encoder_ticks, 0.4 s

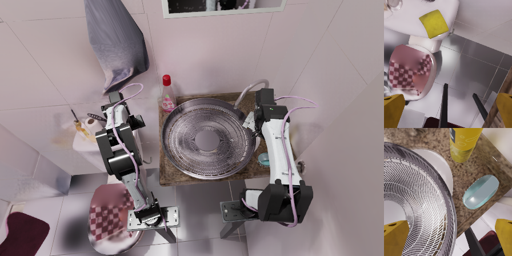R joints -9 69 69 -69 13 32, 246 -263 214, 31 -27 -91, -67 -74 -1, 90. L joints 15 107 78 -46 0 -6, 388 299 85, 25 8 -96, 37 -93 2, 94. Camera -171 36 930, 54 -3 -84, -8 -100 -1
1951,2837,2832,1263,2195,2408,90,2223,3263,2934,1527,2043,1975,94

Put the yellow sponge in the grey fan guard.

1955,2835,2783,1291,2250,2533,90,2237,3382,2999,1581,2021,1914,94
